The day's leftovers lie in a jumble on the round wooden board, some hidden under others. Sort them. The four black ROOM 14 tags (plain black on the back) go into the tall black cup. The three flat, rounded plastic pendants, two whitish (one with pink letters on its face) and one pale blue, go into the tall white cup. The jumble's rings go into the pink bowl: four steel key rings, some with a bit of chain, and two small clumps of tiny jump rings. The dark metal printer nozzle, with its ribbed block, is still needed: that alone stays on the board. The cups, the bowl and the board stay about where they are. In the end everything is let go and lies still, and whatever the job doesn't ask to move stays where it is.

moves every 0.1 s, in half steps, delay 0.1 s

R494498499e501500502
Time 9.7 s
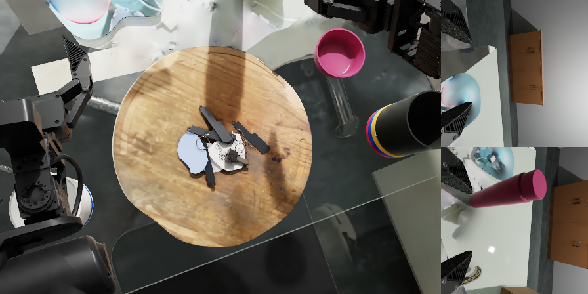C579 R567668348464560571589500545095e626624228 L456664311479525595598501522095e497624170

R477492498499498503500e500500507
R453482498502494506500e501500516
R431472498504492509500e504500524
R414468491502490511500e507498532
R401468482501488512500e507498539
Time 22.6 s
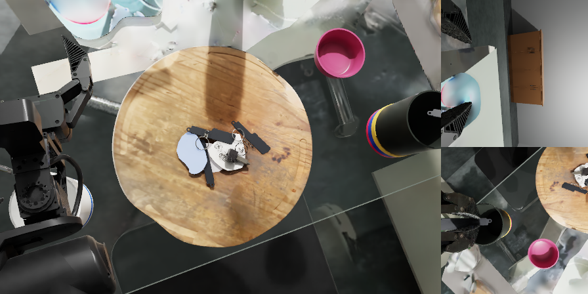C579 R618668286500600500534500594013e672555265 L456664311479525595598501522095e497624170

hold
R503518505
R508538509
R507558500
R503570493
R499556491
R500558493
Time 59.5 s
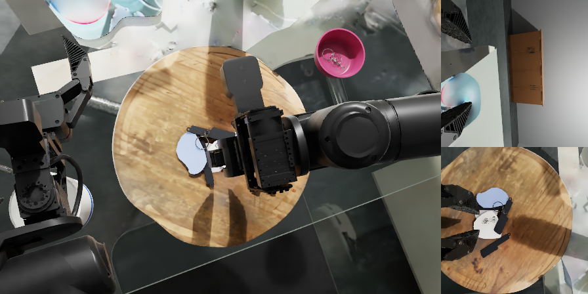C579 R534699271497599510597500523030e619613273 L456664311479525595598501522095e497624170

R497498502
hold
hold
R497518502499502503500
R496538505498504504500
R502548506499506503500
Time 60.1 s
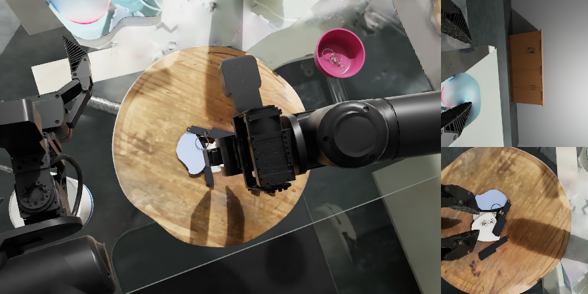C579 R533700272496599510597502523030e618613274 L456664311479525595598501522095e497624170

R502548506499504503500
R503538501
R504528499
R502518496
R503512498e496496508
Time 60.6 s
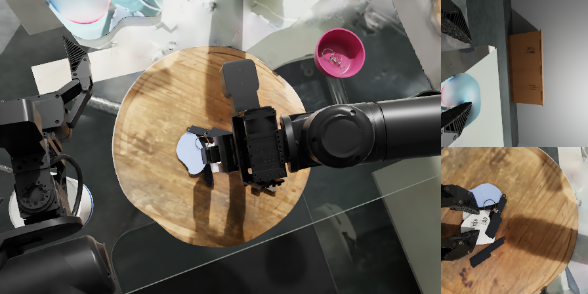C579 R533709273494599509598504520030e617614272 L456664311479525595598501522095e497624170

R502508499e497494509
R501504504
R499502503500502500478
R500502500500502500478
R500502500500500500484
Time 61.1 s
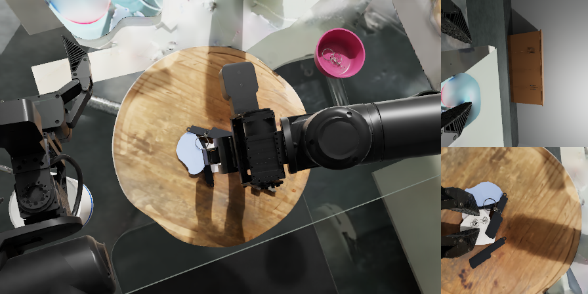C579 R533711273494599509598504520019e617614273 L456664311479525595598501522095e497624170

R502502499500500500495
R502502499500500500495
R502502499500500500495
R502492499
R502484499
R506464501
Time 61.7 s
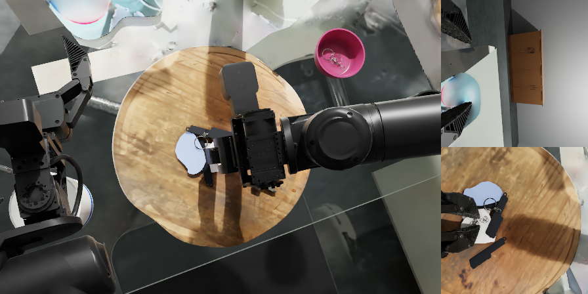C579 R533710273494599509598504520013e617613274 L456664311479525595598501522095e497624170

R509448506
R513452513500486500490
R519466514502472499490
R528472520504468499490
R531472518503468498490e522456543
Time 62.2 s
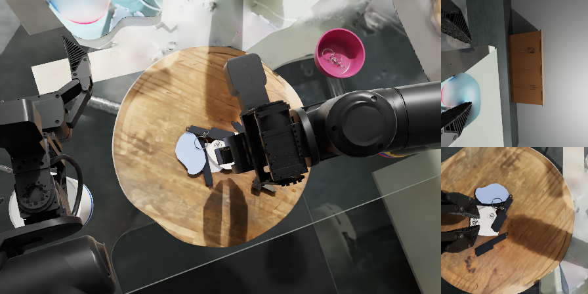C579 R537701273494599508594503533013e622609278 L456664311479525595598501522095e497624170

R535472520503468498490e520454544
R533472524504466499490
R536472521503466498490
R534472518503468498490
R531472518502468499490
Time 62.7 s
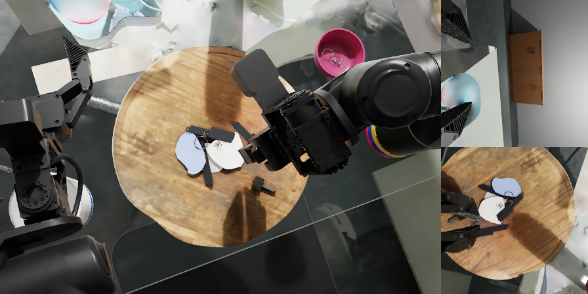C579 R545695275493600507580501560013e626600286 L456664311479525595598501522095e497624170

R531474518502470499490
R518482517504484499490
R505492511
R499496503
R501498504
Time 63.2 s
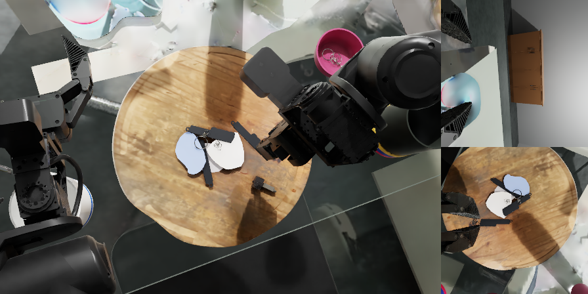C579 R550692277493599507569500572013e629594289 L456664311479525595598501522095e497624170

R501498504
R499498503
R498498501
R499498503
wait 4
R514502517500502500490
R528504534500504500490
R543504553500508500490
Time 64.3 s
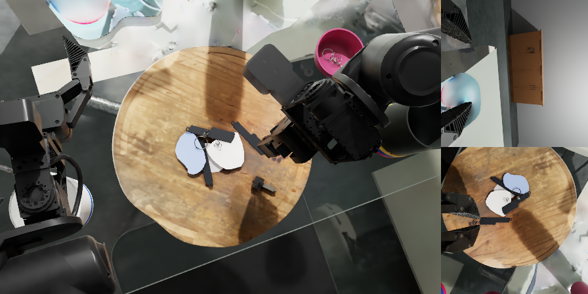C579 R552691279492599507569500572013e631593289 L456664311479525595598501522095e497624170

R549506558500510500490
R550506560502510499490
R549506558501510497490
R548504560501510497490
R546504558502510499490
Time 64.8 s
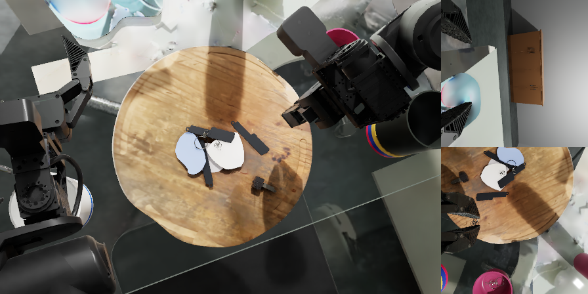C579 R563693292493600507575500567013e639587289 L456664311479525595598501522095e497624170

R549504558500510500490
R552506559500510500490
R549506561502510499490
R548506557502510499490
R549504558502510499490
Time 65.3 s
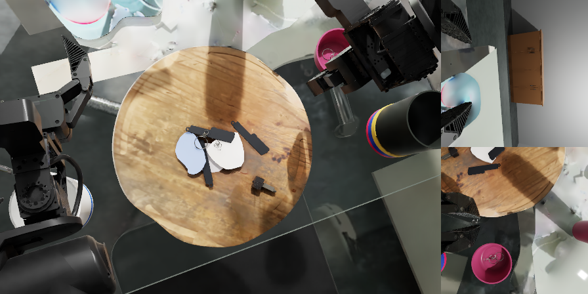C579 R574694306493599508580501560013e644582289 L456664311479525595598501522095e497624170

R549504558502510499490
R546514558500510500490
R547524555500510500490
R540522545501510497490
R529540529
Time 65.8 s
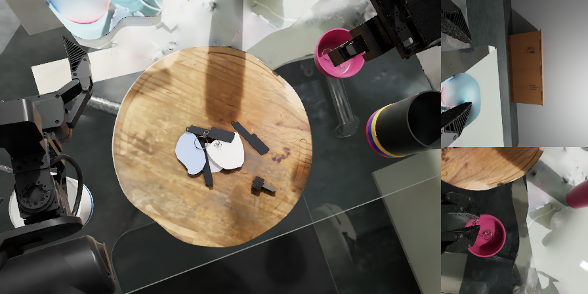C579 R586698320494599509585500553013e645581289 L456664311479525595598501522095e497624170

R515562519
R511552505
R506544498
R504546502
R503532498498500501514
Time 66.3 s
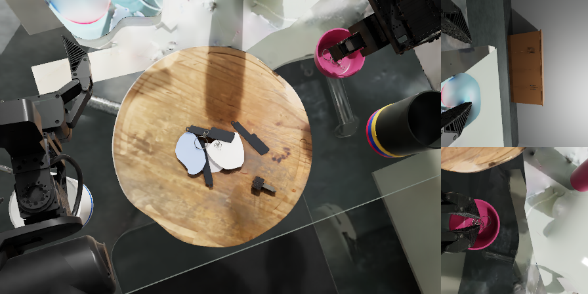C579 R589709324495599509585500552013e642584289 L456664311479525595598501522095e497624170

R501514494498500501507
R499504498500500500505
hold
hold
hold
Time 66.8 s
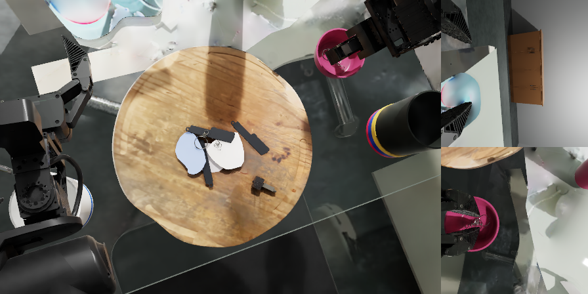C579 R589711324494599509585500552020e641585289 L456664311479525595598501522095e497624170

R499478498
R500454500
R492436496500508500500
R485432488501516502500
R478442481501518502500
R479454480501520502500
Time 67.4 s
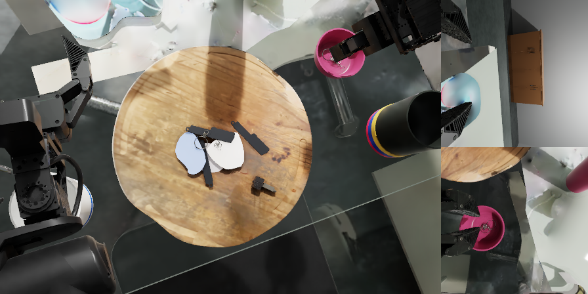C579 R587700321496600509589500546020e645582288 L456664311479525595598501522095e497624170

R487476485500512500500
R498492494
hold
hold
hold
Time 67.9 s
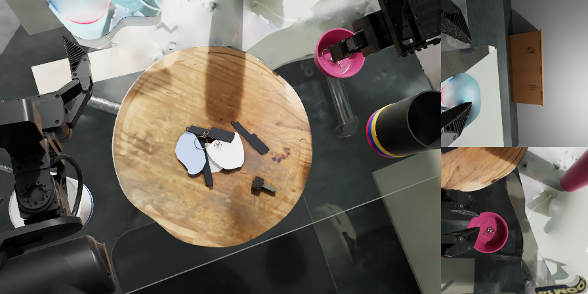C579 R585695319497599509592499539020e647581287 L456664311479525595598501522095e497624170

R480500485499502503500
R464502471499506503500
R448504455498508501500
R440506451498508501500
R439506449499506503500
R442504450498508501500
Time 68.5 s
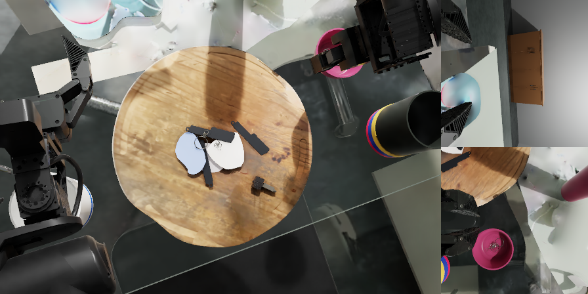C579 R575696312496599510595500533020e645585287 L456664311479525595598501522095e497624170

R440504447497508502500
R438504448498508504500
R441506448499508503500
R438506448498508501500
R438504448497506502500
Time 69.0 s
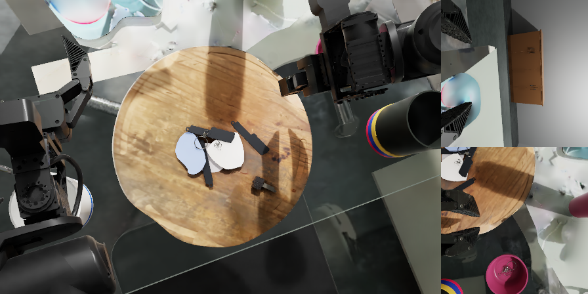C579 R562697301496599511597501524020e639592285 L456664311479525595598501522095e497624170

R438504448498508504500
R439504449499508503500
R440504447498506501500
R438504448498508501500
R439504449499508503500
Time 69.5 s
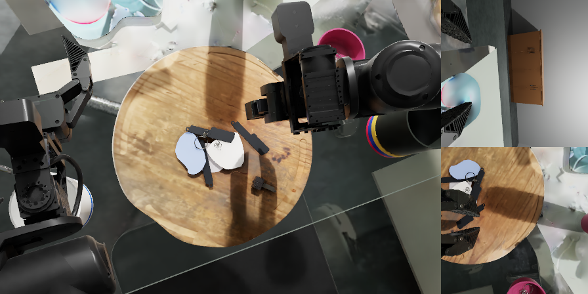C579 R547697290496599510599502516020e630600283 L456664311479525595598501522095e497624170

R447504454497506502500
R465504466498504501500
R472504476500504500505
R474504476500504500505
R475502478
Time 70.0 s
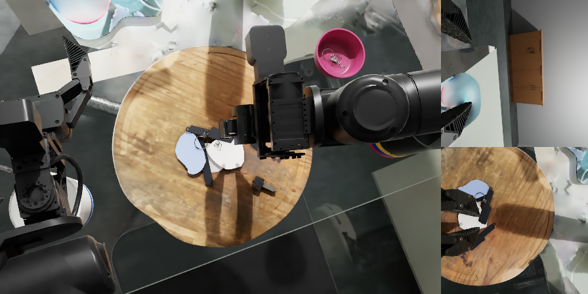C579 R537698282495599510599504510022e622606281 L456664311479525595598501522095e497624170

R480502482498502501500e478500507
R485504486e481496511
R486500493502502499500
R486500493
R484500491
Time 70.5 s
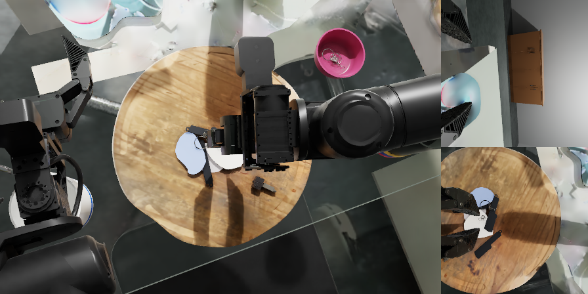C579 R533698278495599510600504507024e618608281 L456664311479525595598501522095e497624170

R489502491500502500500
R493502493
R497502495e492492510
Re493490512
R498498504
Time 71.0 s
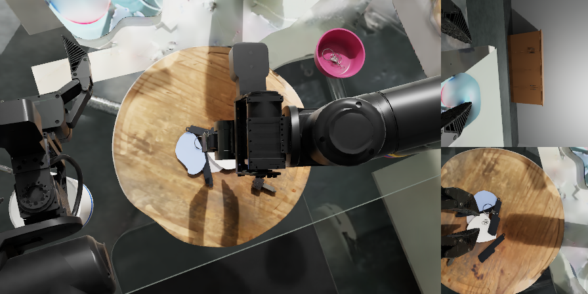C579 R531699276496599510600504506024e616608281 L456664311479525595598501522095e497624170

R497498502
hold
hold
R498520501501504502500
R499538503503508501500
R504550502503512498500
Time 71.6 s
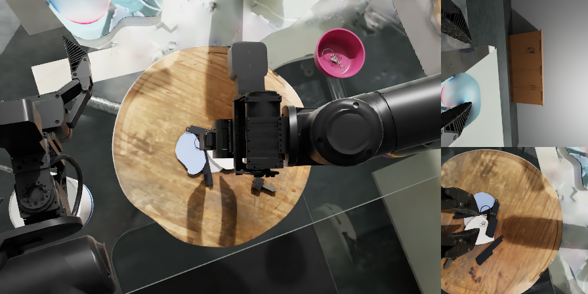C579 R530700277495599511600505504024e615608281 L456664311479525595598501522095e497624170

R502548499504512499500
R503538498502508499500
R504530495
R502520499
R502514496
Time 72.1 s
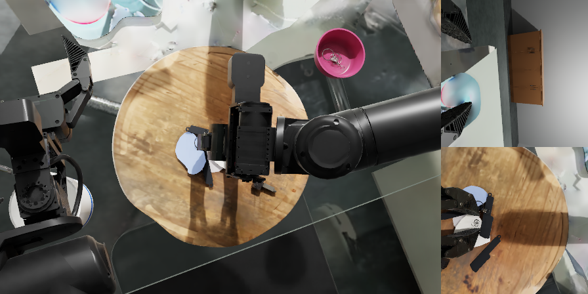C579 R531709278496599513600504498024e612612277 L456664311479525595598501522095e497624170

R503508498e496494508
R502506499e495494511
R501500504503500501483
R502502503502500499483
R503502501500500500488
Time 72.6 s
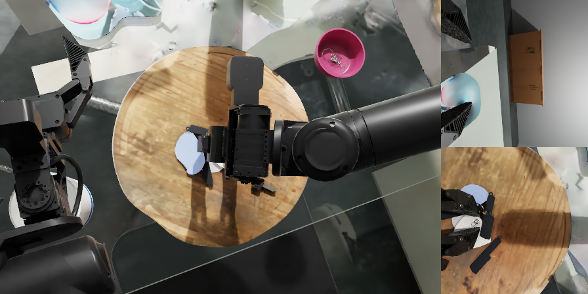C579 R530711277496599513600505498017e611611278 L456664311479525595598501522095e497624170

R504504499500500500495
R504502499500500500495
R504502499499500498495
R504494499
R504484499
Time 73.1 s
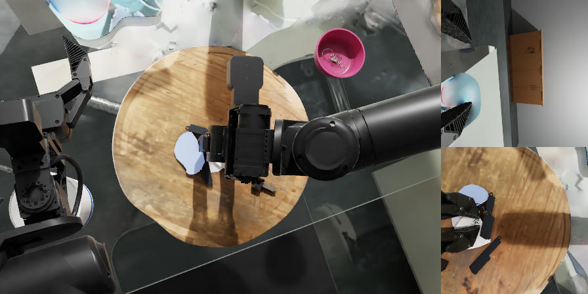C579 R530711277496599513600504498013e611611278 L456664311479525595598501522095e497624170

R504462502
R503446505
R512452507501486502490
R519464507501472502490
R532470508502468499490
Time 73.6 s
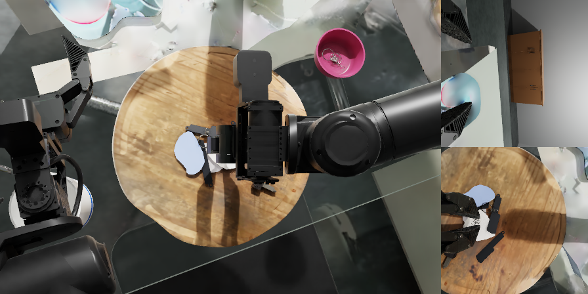C579 R533703276496599512600504502013e615608281 L456664311479525595598501522095e497624170

R534468508501468497490e527454540
R536470507501466497490e527450540
R535468513502466499490
R536468510502468499490
R537468509502468499490
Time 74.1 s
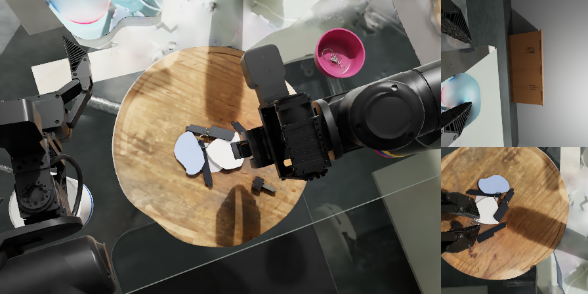C579 R543696275495599509594501535013e623597289 L456664311479525595598501522095e497624170

R534470508502468499490
R533472509502468499490
R516482509500482500490
R504490509
R498496504
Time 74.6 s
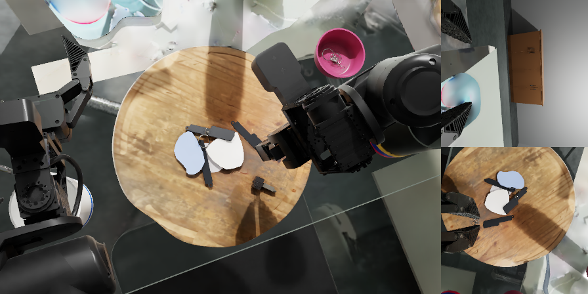C579 R551691276495600508583500556013e628589293 L456664311479525595598501522095e497624170

R497496502
R496496501
R496496501
R496498501
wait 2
R513500520
R530504538
R546506558502504499490
R551508562
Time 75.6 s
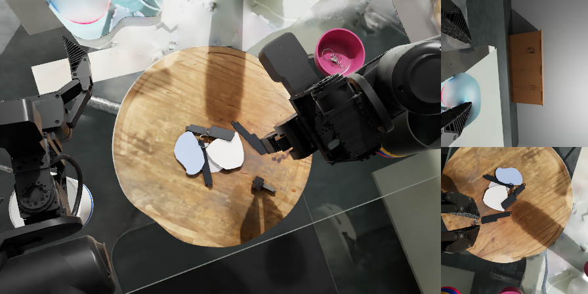C579 R553691280494600507583501556013e631587293 L456664311479525595598501522095e497624170

R551508562
R553508563
R553508563503504498490
R554506565
R553508561
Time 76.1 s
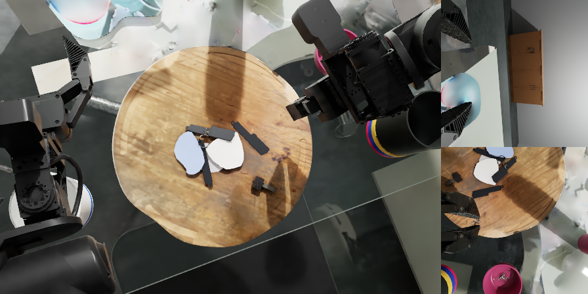C579 R565692294494600508584501555013e639580293 L456664311479525595598501522095e497624170

R554508562
R554508562
R554506562502504499490
R553506563
R554508562
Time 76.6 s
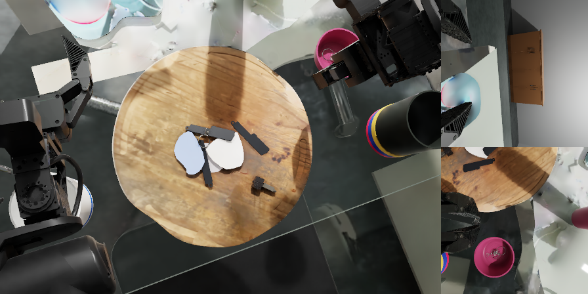C579 R577694308494599508584501554013e643575292 L456664311479525595598501522095e497624170

R553514561
R552522559
R546524551502504499490
R534542535
R523562523
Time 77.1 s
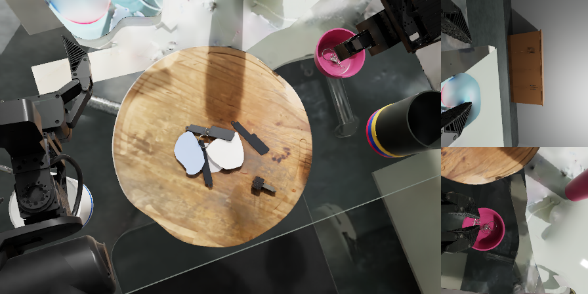C579 R587698321494599509585501553013e644574292 L456664311479525595598501522095e497624170

R514552507
R511546502
R508550504
R509536499499500498514
R504516495499500498507
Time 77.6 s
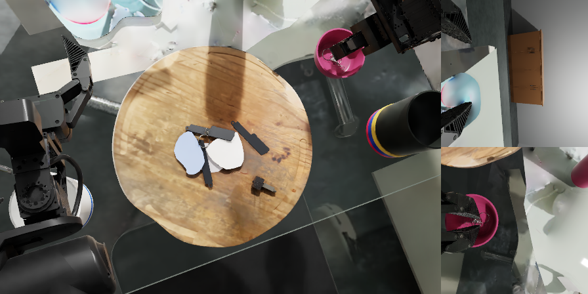C579 R590710325493599509585501552013e639579293 L456664311479525595598501522095e497624170

R502504499499500498505
R502504499
Re504508495
Re506506494
R504478499
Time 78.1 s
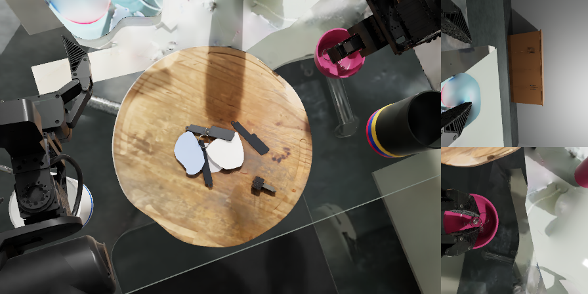C579 R590711325494599508585501553020e638580293 L456664311479525595598501522095e497624170

R504452499
R491436497501508502500
R483434490501518502500
R479444483501520502500
R476452482501520502500
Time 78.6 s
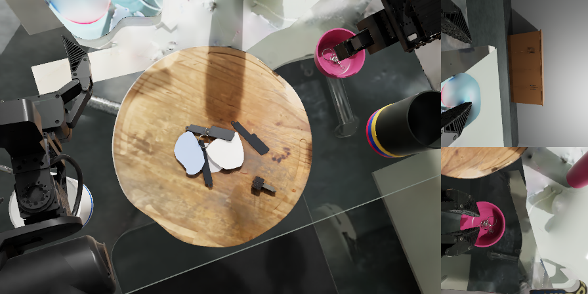C579 R589700322496600508589500545020e644576292 L456664311479525595598501522095e497624170

R485474488501512502500
R493492497
hold
hold
hold
hold
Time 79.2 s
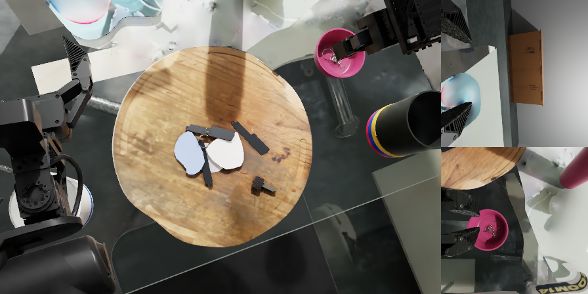C579 R587695320496600509592501538020e647575290 L456664311479525595598501522095e497624170

hold
hold
hold
R480500485500502500500
R458502470500506500500
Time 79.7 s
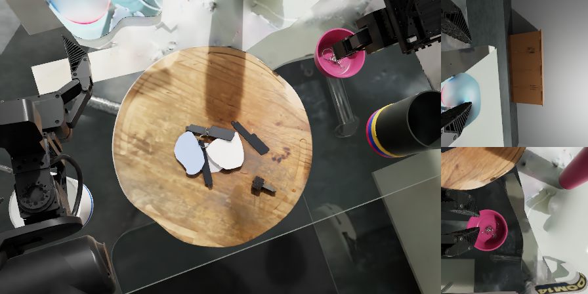C579 R587695320496599510593500538020e646575290 L456664311479525595598501522095e497624170

R436504456498508501500
R433504454498508501500
R431504452499508503500
R454504468
R455504465498506501505
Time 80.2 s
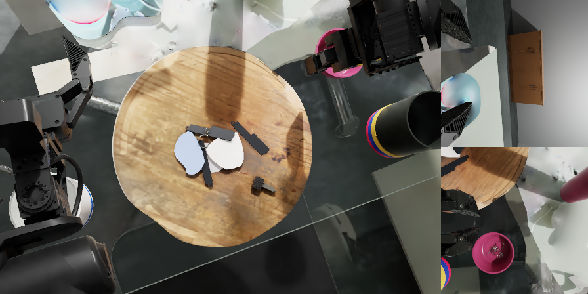C579 R573696311497599510595500531020e642580291 L456664311479525595598501522095e497624170

R447504464500510500505
R429504449497508502500
R454504464
R453502466498504501500
R447504464500508500500
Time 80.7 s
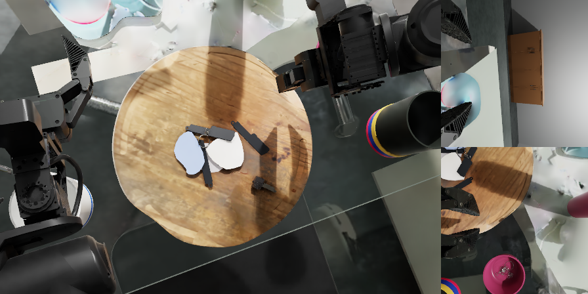C579 R562697304498599510597500524024e636586291 L456664311479525595598501522095e497624170

R429504449499508503500
R451504463498506501500
R454502464498504501505
R445502465498508501505
R433504454498510501500
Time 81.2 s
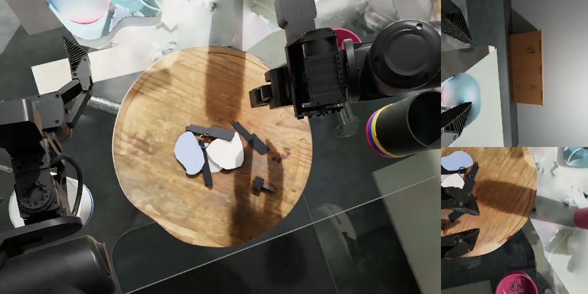C579 R550697295499599511599499517026e628593291 L456664311479525595598501522095e497624170

R454504468498506501500
R455504465499504503500
R448504465500510500500
R438504455498508501500
R453502466
